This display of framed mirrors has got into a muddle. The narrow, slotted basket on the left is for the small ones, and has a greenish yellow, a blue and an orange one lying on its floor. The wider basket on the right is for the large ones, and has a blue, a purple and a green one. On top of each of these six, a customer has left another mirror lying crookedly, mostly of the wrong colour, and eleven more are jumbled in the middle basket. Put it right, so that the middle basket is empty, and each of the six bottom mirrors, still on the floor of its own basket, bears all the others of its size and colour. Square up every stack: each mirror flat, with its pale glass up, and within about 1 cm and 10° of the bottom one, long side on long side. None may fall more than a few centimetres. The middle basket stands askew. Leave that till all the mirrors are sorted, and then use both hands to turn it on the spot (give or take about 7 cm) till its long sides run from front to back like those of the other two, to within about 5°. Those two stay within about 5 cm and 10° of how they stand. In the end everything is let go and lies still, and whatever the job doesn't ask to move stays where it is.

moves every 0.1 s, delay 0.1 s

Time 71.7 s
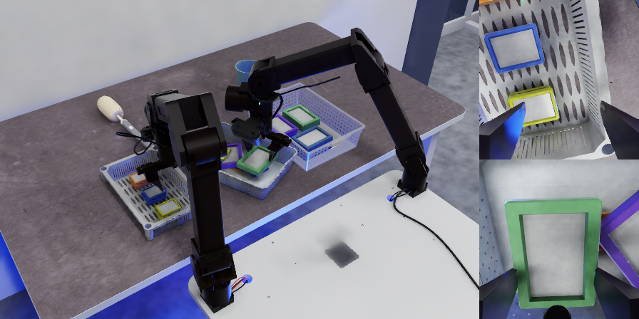C539 R515725528500600501421499561066 L463724495504600507593494536068

R521471527500528498500 L522496526509532494493
R524483532500533498500 L521495527511532494500
R524494533501535498500 L521495529513531495495
R523498533501536499500 L522495530513531496500
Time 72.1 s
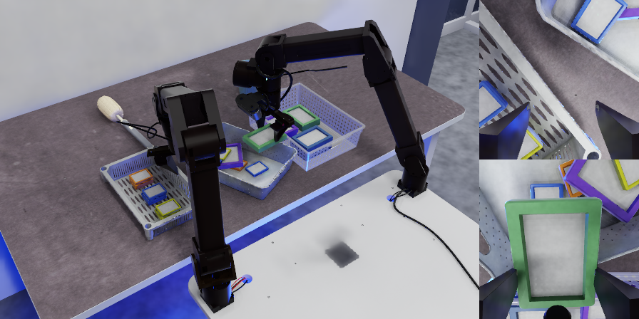C539 R522716538502600501447500585066 L470722505515598516599485496060

R521499531501536500500 L523494531514531497500
R519499530502536500500 L525494533515531498500
R518498530502536500500 L522495530513525498500
R517499530503536500500 L520496526511520498500
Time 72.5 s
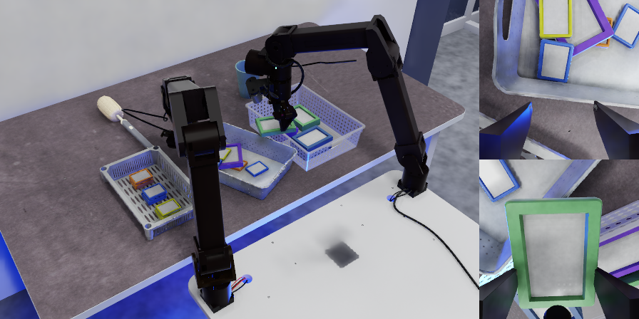C539 R530716550505600501489499599066 L479719517525594525590487458057

R518499531503536500500 L511498514506511499500
R519499531503536500500 L506500506503505499500
R520499532503536500500 L502502502
R520499533503536500500 L501502501
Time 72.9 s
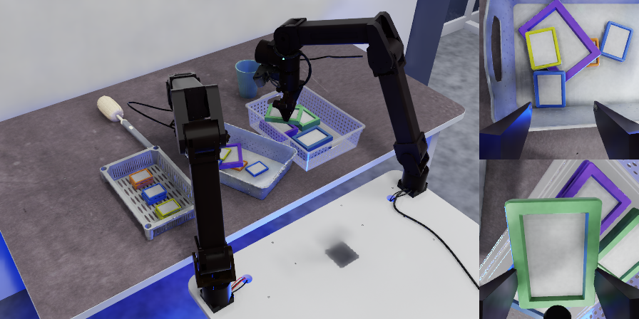C539 R537716562506600501535497594066 L482718522529591528583491445057

R521499536504536500500 L501502500
R522500538504536500500 L501502500
R521500534503529500500 L501502500
R518499530503523500500
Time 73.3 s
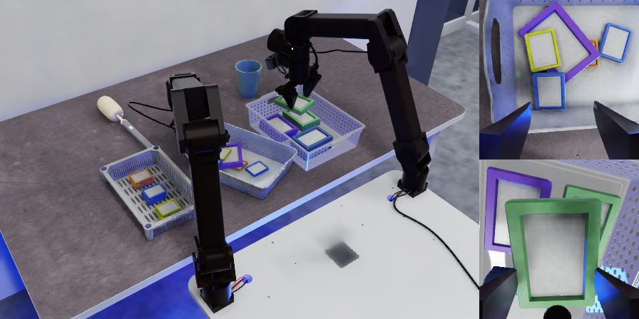C539 R544716576506600502572494569066 L482718522530591529583490445057

R510499516502512499500
R504499506501505499500
hold
hold
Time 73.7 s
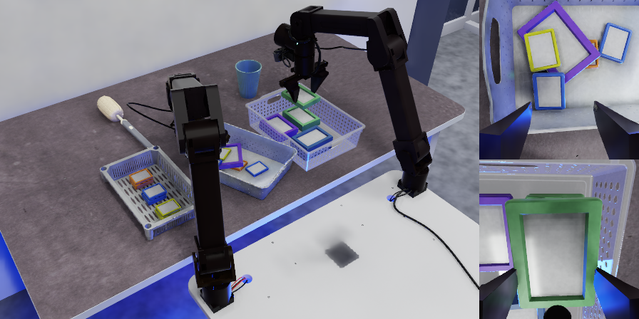C539 R548716582507600502582493557066 L482718522530591529583490445057

hold
R501512500501501500500 L500512507498499500500
R502524500501502500500 L500524513496499501500
R502531502 L501532516496500501500
R501530504502503501500 L502532516497500502500
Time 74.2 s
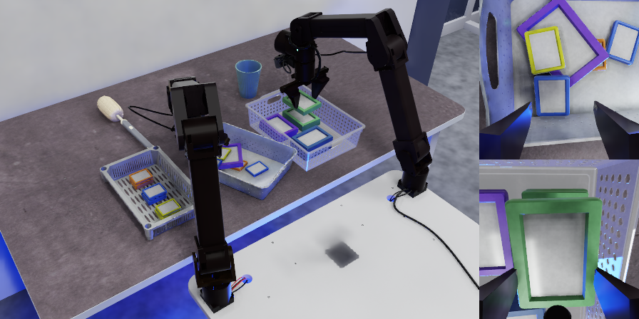C539 R549722581508600501583493556066 L482725525531592525583487445057

R501525504 L503525513
R500519504 L503518510
R499510504502500500515 L502509506500499502488
R500504503501500500515 L500506503500499502488
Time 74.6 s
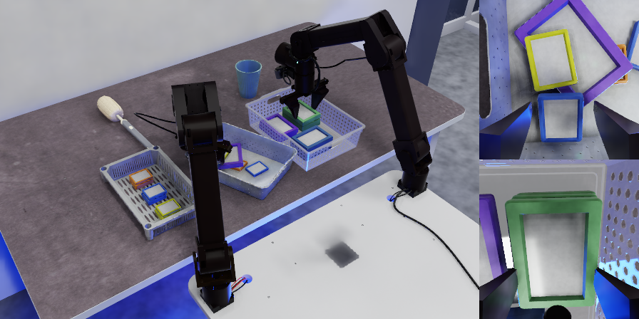C539 R549731581507600502584493554068 L484734529530592523583487445055

R501494502501500500510 L500503501499499502478
R500487501 L499502501499499501484
R500475500 L499495500499500501491
R500467499 L498488499500500501492
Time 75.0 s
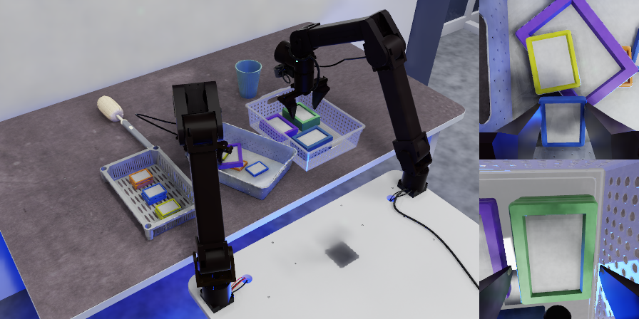C539 R549728582507600503584493554080 L484735529530593523583487446038

R500466498 L497477497500500501492
R500470497 L496468497500500501492
R501483497 L490460494500501503490
R502493498 L486459488498503505490
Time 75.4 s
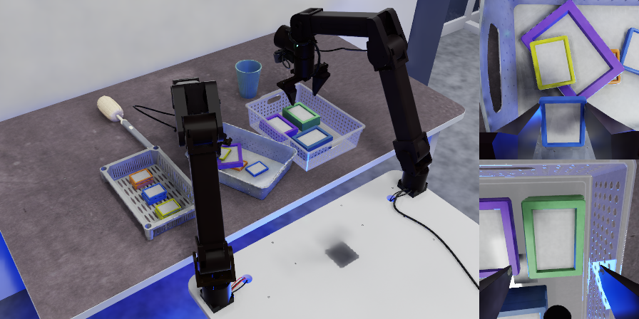C539 R548717582506600503584493554080 L483726529529593523583487446038

R502499499 L471470475495508510490
L459481465493513514490
L449494458491517517490
L448500457491520518490
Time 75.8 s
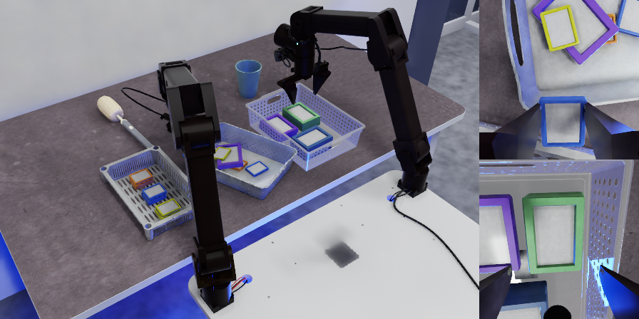C539 R548716581507600503584493554080 L471717520521597516578493438038

L451503459491520516490
L455503461490518514490
L465501470493513511490
L473500477495510508490
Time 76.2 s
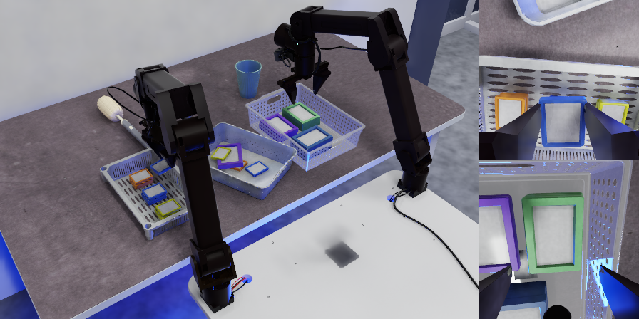C539 R548716582507600503584492554080 L454718506505600503564499423038

L486499487497506504490
L494498494498503502490
L500498497
L500498498
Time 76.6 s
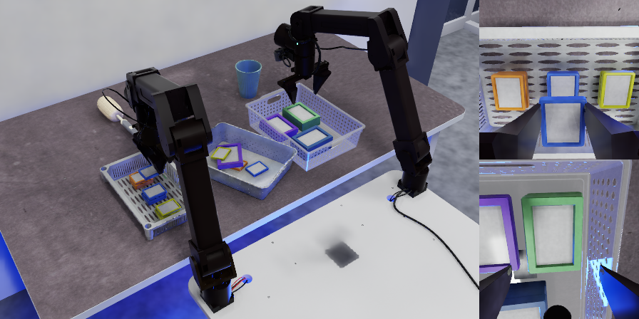C539 R548716582507600503584492554080 L449719503501600500558499419038

L500497498
L500497498
L500498498
hold
hold
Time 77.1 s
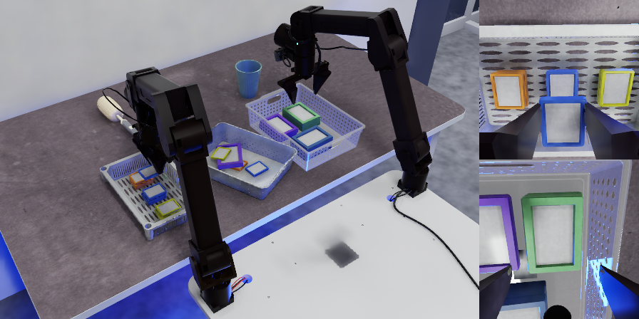C539 R548716582507600503584492554080 L448718502501600499558499419038

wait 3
L500512500
L500525500501500499490
L499533501
L498535502
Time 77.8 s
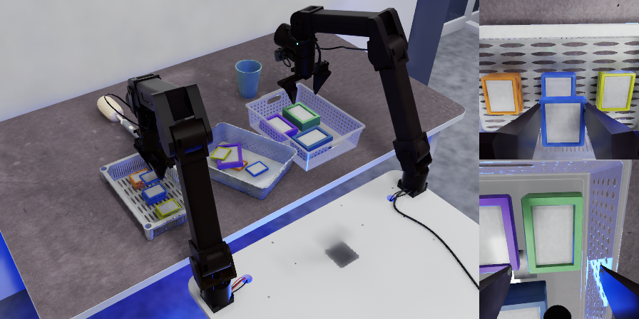C539 R548716582507600503584492554080 L449723501501600499558498418038

L499529502
L499522502
L499512503501499499514
L500507502501499499513
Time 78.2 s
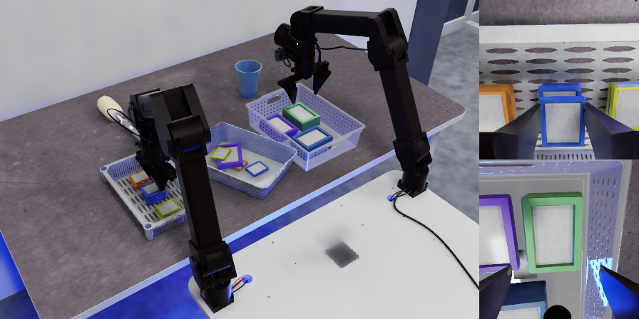C539 R548716582507600503584492554080 L449732501500600499558499418040

L501496501501500499509
L502488501
L510480508500491498500
L518477513500483498500
